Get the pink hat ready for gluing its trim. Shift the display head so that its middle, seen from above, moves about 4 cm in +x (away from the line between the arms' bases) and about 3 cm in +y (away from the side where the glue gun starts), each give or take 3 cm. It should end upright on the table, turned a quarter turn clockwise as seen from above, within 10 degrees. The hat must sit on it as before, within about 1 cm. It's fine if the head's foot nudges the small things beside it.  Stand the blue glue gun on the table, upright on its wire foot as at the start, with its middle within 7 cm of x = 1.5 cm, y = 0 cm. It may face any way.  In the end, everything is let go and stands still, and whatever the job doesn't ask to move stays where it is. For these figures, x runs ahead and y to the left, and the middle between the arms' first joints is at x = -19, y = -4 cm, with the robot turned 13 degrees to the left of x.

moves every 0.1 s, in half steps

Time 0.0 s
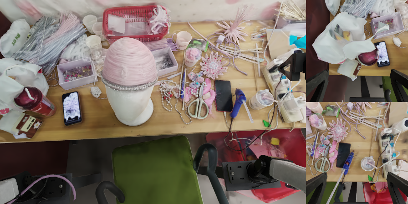C570 R604609318496589546600502504090 L383608304496588547600501506090

R490504517506496502500 L515500496501500496494
R478508536512490507500 L532500491500500490494
R459514564523482512500 L556500482502498481486
R441512585532476517500 L576498475503496472489
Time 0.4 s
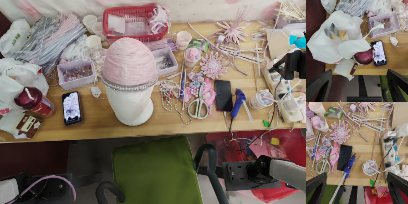C570 R602612322492587549600504508090 L387609303500589547600497505077

R427508597537470520500 L589498472504494468484
R420502603542468521500 L592498471504494465489
R416500602543466522500 L592504474502492464484
R411498595545464524500 L590506477503492462489
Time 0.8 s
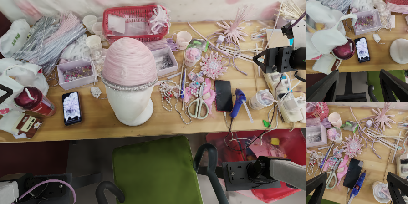C570 R590618334476578558596511524090 L401610298513587547598483505057

R407496587544464525500 L588506483505492464485
R403494582544462525500 L587506491508492463490
R399494571544462525500 L588508496509492464485
R395494563542460524500 L588510499509494464490
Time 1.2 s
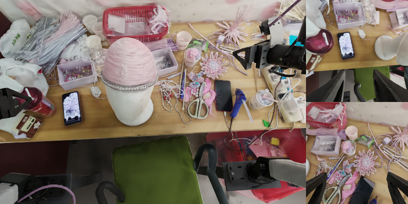C570 R577623344458565563589516543090 L415614294526585547595469504038

R394496551541460526500 L585512504511494466487
R393494545541458526500 L583512510512494467491
R393498532538458526500 L582518514512496467488
R392500524536456525500 L580520517514496468492
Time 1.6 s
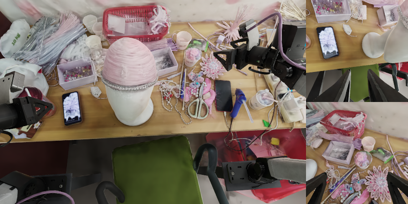C570 R562629349440552560577518562090 L428620292537580547590457502022

R392502511536456525500 L575526524516498469491
R392506501534454525500 L572526527517500470494
R393510489534454525500 L569528532519500472492
R394512481532454524500 L569528535520502473495
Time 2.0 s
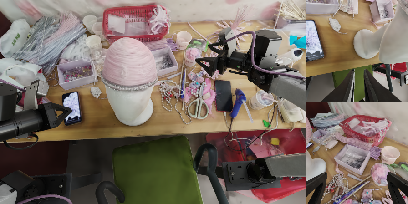C570 R546636348423539550560517578090 L438631293546575547585448500012

R397518467532452524500 L568526536520502473495
R400520460529452524500 L570526537522502471500
R404528448529452524500 L570528537522502471500
R409532439528452523500 L571530536521500468500
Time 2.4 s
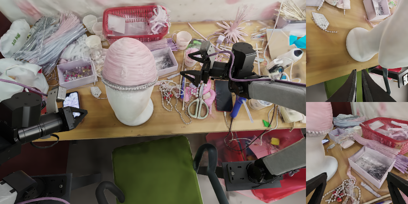C570 R531645341410528534539515591090 L447642295554569548581441495007

R414538428526450522500 L570528537522498467500
R420540420526450522500 L570524537522498464500
R429544411523450522500 L568520539522496461493
R435548403522452521500 L568518539523494460493
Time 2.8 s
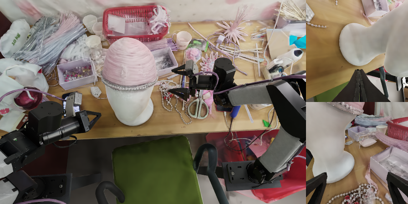C570 R519657329403519513516511598089 L456654296561563549574433494000

R451540413518458519500 L562506537523492460500
R462530424518464516500 L555494537524490461500
R476514442516472515500 L544474535525490464500
R482510454513478512500 L536468532521490468500
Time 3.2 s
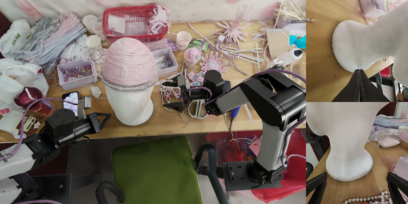C570 R513664318401513498499506600089 L462661298566554552566426493000

R490504467508484509500 L525462526519494474500
R496500479505490506500 L517464520514496481500
R498498489502494504500 L509470514512496487500
R500500490 L507476510507496490500
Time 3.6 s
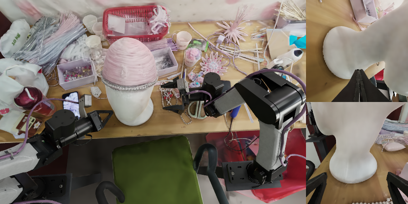C570 R512664316401510495495502600090 L464659300569547556561422490000

R499504492 L504484508506498492500
R499506492 L504486505505498494500
R499506492 L504490505505498496500
R499504494 L503494502
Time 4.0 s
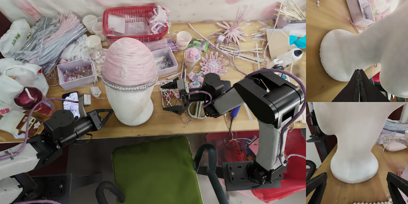C570 R512664316401510493494503600090 L464657301569544558559420489000

R500502497
hold
hold
hold
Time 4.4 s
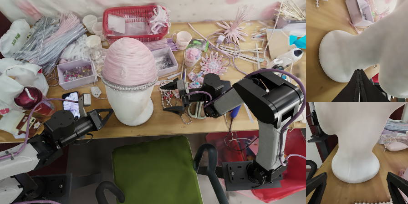C570 R512664315401510493493503600089 L465657301569543558559420489000

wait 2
R457500498500486503500 L513514512507500498500
R415500496499470504500 L526524525515500494500
R394498495499466504500 L536526532517500490500
R403498492496470502500 L538504536521498488500
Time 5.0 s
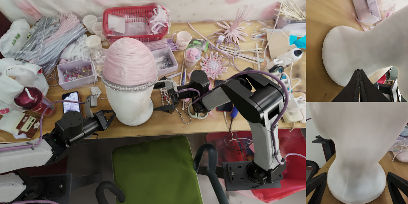C570 R499664315402507479479499598090 L467666303568545558561421489000

R436504492494482498500 L535474536524498485500
R456508495492490497500 L532460537521498486500
R469510484492490497500 L532452534521500486500
R471506468492486497500 L531454526518502486500
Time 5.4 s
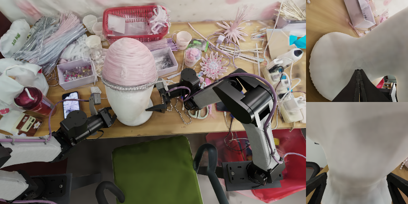C570 R492664314404506474474500596090 L471664307570537562556419484000

R474504455494482498500 L528458519514504488500
R475504446495478496500 L526458515514506488500
R475502451497482498500 L526460509513510490500
R472502451498486499500 L528456509514514488500
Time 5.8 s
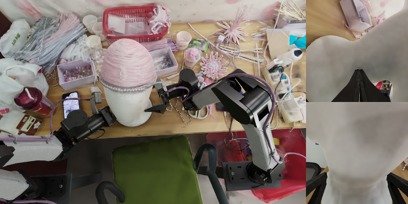C570 R491664313404506473473501596090 L472663308571534562555418482000

R471500453498492499500 L528456509514518488500
R468498456500498500500 L530456507516522489500
R468496459501508498500 L530458507516526489500
R466496462501514498500 L527460508516530489500
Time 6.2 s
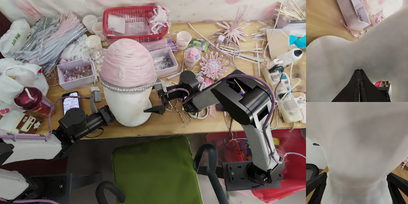C570 R491664313403505478478501597090 L472662308574533559553418479000

R466494465500522497500 L527466508516534489500
R466492469502526497500 L525470506513538490500
R466492472502530497500 L524474505512540491500
R466490475502532497500 L522480504509540494500
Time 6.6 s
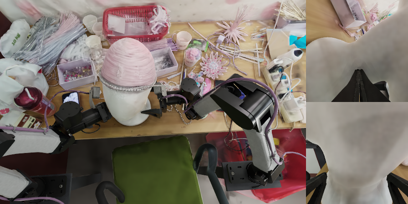C570 R490664312400507494494502600090 L471661310580530551549417472000

R465490476502534497500 L522486501506542495500
R466488479502534497500 L520492500505542496500
R467486480502534497500 L521494496504542495500
R469486482502534497500 L522498491502544497500
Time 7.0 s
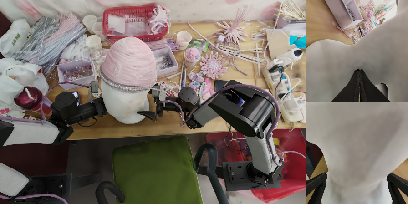C570 R488664312401509514514502599090 L469661314586528543544417466000

R469486482502534497500 L522500487501544496500
R469486484502534497500 L522504484498546496500
R471486486502534497500 L522506481496546495500
R472486487502534497500 L522508477495546496500
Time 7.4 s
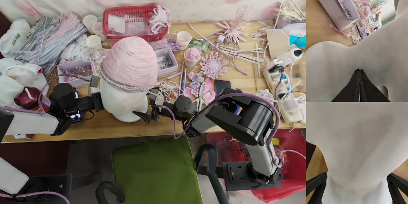C570 R486665312406510533534503594090 L468661318590526534539417460000

R471486488501534498500 L525510474492548497500
R473486490501534498500 L523512470491548496500
R474488491502534497500 L524514468489548494500
R473488492502534497500 L522514464488548493500
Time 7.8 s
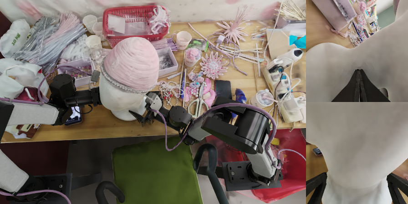C570 R485665312415510551552503585090 L468661321594524523532417455000

R472490494502534497500 L522516464486546495500
R471490498502534497500 L520518463485546494500
R470492503502536497500 L519518462484544495500
R469492504504536498500 L519518462482544494500
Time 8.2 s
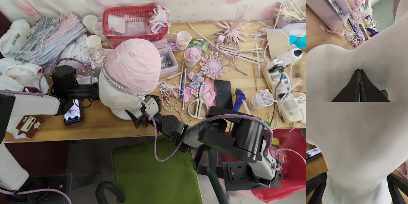C570 R483665312426511567567503574090 L468661324597523511525416452000

R471494506505536496500 L518520459482544494500
R474496508505536496500 L520520457479544492500
R474496511506534495500 L519520454478542493500
R476498512506536495500 L518520453476542492500
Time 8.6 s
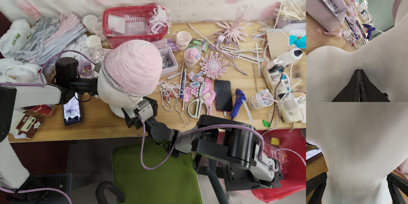C570 R481665312441509580581503559090 L468661327598521501518416449000

R476500515506536492500 L519520452473540492500
R478500516504536491500 L519522449472540491500
R480502517506536489500 L517520448469538492500
R480502520504536488500 L518520446468536493500
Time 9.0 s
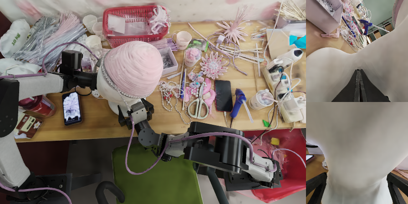C570 R478665313458507590591503542090 L469661330598519489511416447000

R479504522502536487500 L518520446466532495500
R479504522502534487500 L518520446465530496500
R479504522501530486500 L519520449468528499500
R479504524501526486500 L519520452472526501500
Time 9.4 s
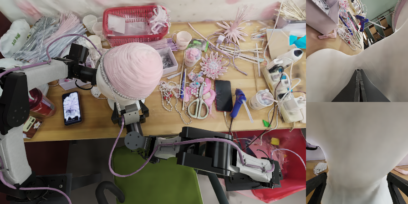C570 R476665314476505597597503524090 L469661333596517479503415448000

R479504524500520487500 L518522453475522504500
R478502523498514489500 L519524454478520506500
R476500522498506489500 L520524457481516508500
R476498522499502492500 L520526460483514510500
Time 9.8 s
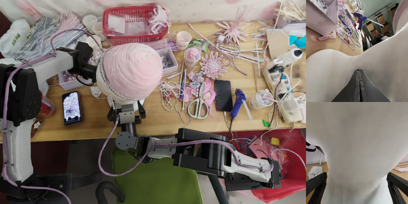C570 R474665315486505599599503514090 L470661334595516474500414449000

R481502516500500490500 L514522471487510508500
R486506512500498490500 L508518483494506505500
R495516504498500489500 L499512494499502504500
R501524496500504487500 L488508506505500504500
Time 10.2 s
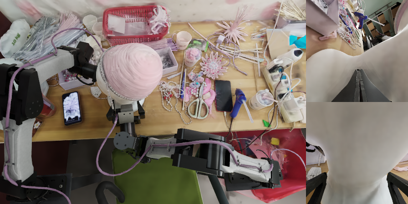C570 R474665315488505599599503512090 L470662335595517474501415448000

R503526490500504487500 L482504507504500505500
R504526485500504487500 L478496506500500507500
R507516478498504489500 L470486503497500510500
R508502469499504492500 L460478503495498514500
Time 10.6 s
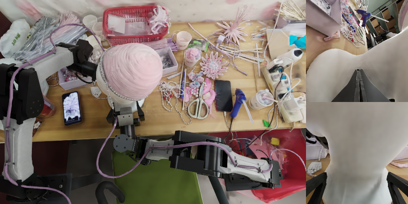C570 R474668312487506599599500513090 L468662336594523474504418443000

R511496476500506493500 L464482501493498510500
R512490487501506496500 L475484496489498504500
R512484501501508498500 L487486490490500500500
R512484504501508498500 L492488491490500500500
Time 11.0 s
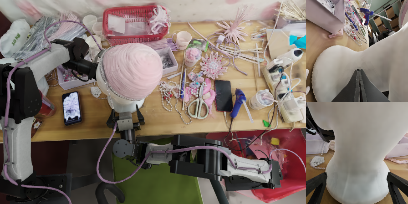C570 R473670309486506599599498514090 L465661337593527474508419442000

R511482506501508498500 L493488492491498498500
R511482506501508498500 L494488495490498497500
R508484503501506498500 L494488495491498498500
R503484502 L495488496492498497500
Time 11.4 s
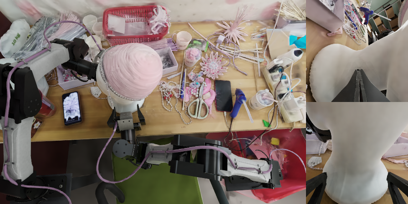C570 R475670309489506599599497511090 L465661336593527473508417444000

R502484501 L496490499495498496500
R499484502 L497492500
R499484502 L499492502
R499492502 L502494501
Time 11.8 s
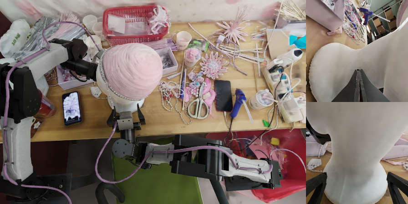C570 R475667309490506599599497511090 L464660336593526474508416446000

L504494501
L504496501
hold
hold
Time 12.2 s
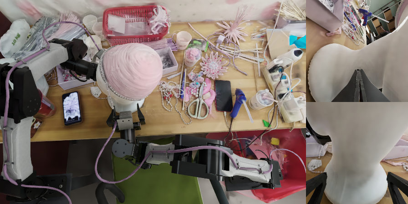C570 R475667309490505599599497511090 L464660336593525474507416446000

hold
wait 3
R507498478 L492498507502498507500
R515494454497498500500 L483498512504494515500
R546484429490492500500 L474496521505490524500
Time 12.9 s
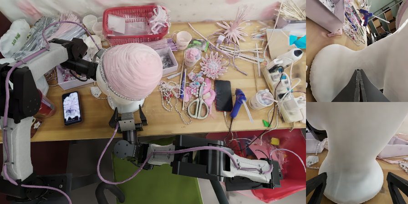C570 R477669308490506599599494510090 L464660337593525474508416446000

R569468409485488504500 L462494527508486533500
R594464418478484506500 L458490529509486534500
R609474439472482507500 L461492526509486532500
R621492469463484502500 L474498515506490525500
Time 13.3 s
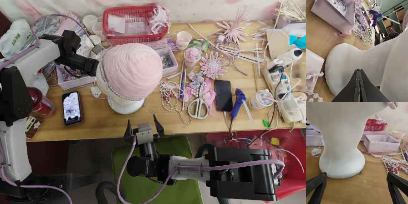C570 R494661294480517597598495521090 L460658341591538481522420444000

R627502488456488499500 L482504507501494518500
R623498503450494500500 L487504500500496513500
R625498517444498498500 L488502499502498511500
R625500527440504493500 L490500500501498508500
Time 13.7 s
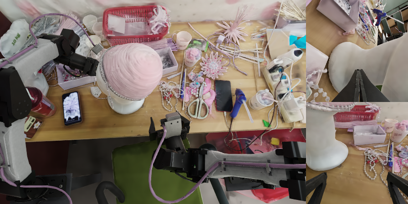C570 R514655297477537590597503523090 L459659341589542482526421444000

R627502531436506489500 L490498500502498507500
R626504532432508484494 L491496498502498507500
R628508529427508480494 L493494500
R621506529424508481495 L496496502
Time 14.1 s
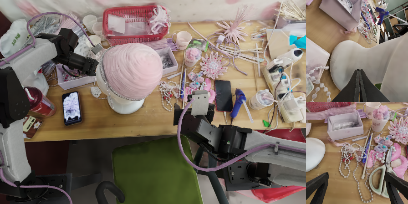C570 R535650307487563577599507511084 L458659341588545483529422444000

R612494527422508484500
R611492526421508488500
R612496521419506491500
R610506513416506495495
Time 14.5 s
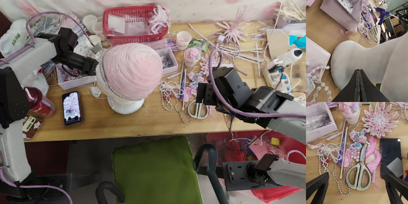C570 R556644318496585553600508494082 L458659341588545484529423444000

R607516508415506496495
R603528500414506501495
R601530496415506506500
R599536492416508512500
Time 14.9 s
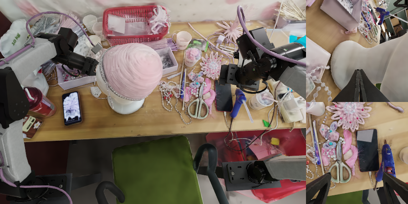C570 R576646325500598519598504479077 L458659341588545484529423444000

R596540489418512516500
R579540482428510516495
R561536476438508516495
R537526470451504515500
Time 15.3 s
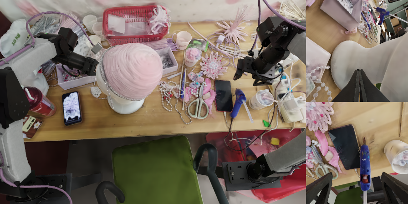C570 R592652328494599489594502467073 L458659341588545484529423444000

R524520475459504514500
R506512475472500511500
R498506479478498509500
R493502480485498506500
